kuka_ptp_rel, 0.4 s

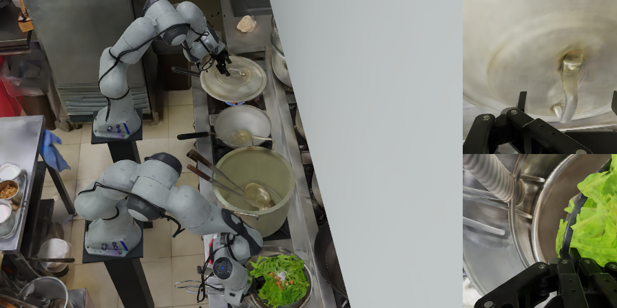R joints -45 34 16 -127 56 171 -14, 498 -579 132, 36 11 -93, 89 25 38, 5. L joints 0 38 33 -120 -93 145 118, 530 613 164, 49 -9 -87, 20 98 1, 88. Camera 321 -1318 1968, 7 61 -79, 99 -11 0

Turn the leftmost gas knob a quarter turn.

R: PTP_REL {A1 3.62, A2 -9.23, A3 -4.74, A4 -3.48, A5 -6.17, A6 -6.06, A7 7.61}
R: GRIP(0.3)
L: PTP_REL {A1 -1.36, A2 -8.69, A3 2.49, A4 -9.77, A5 1.08, A6 1.96, A7 -6.65}
L: GRIP(88.3)
